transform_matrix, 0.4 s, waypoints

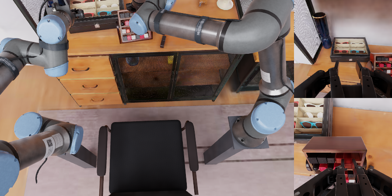R 588 23 192, 36 5 -93, 12 -99 0, 20. L 425 302 374, 81 10 -58, 12 -99 0, 40. Camera -280 -5 1078, 40 1 -91, -3 -100 -2
right matrix: 0.927 0.120 0.356 0.588 0.111 -0.993 0.047 0.023 0.359 -0.004 -0.933 0.192; gripper: 0.020
left matrix: 0.576 0.117 0.809 0.425 0.067 -0.993 0.096 0.302 0.815 -0.001 -0.579 0.374; gripper: 0.040

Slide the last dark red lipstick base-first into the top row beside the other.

right matrix: 0.925 0.120 0.359 0.590 0.111 -0.993 0.046 0.023 0.362 -0.002 -0.932 0.188; gripper: 0.040
left matrix: 0.568 0.126 0.814 0.424 0.069 -0.992 0.106 0.303 0.820 -0.004 -0.572 0.375
